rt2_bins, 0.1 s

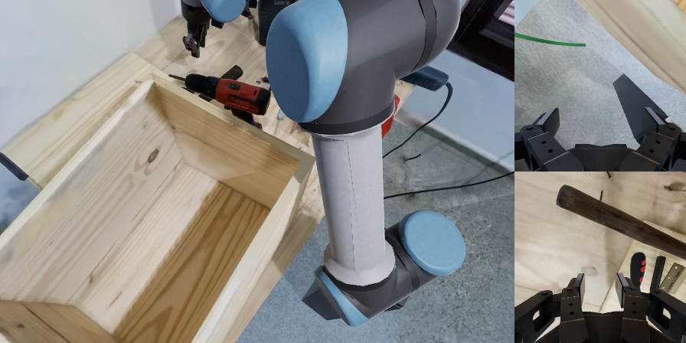R 705 -460 144, 13 5 -99, -34 94 0, 34. L 330 305 312, -2 1 -100, -67 -74 1, 85. Camera 163 1 799, 26 -35 -90, -80 -60 1

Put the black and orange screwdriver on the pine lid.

1 128 128 128 128 128 128 152 128 128 128 128 128 128 0
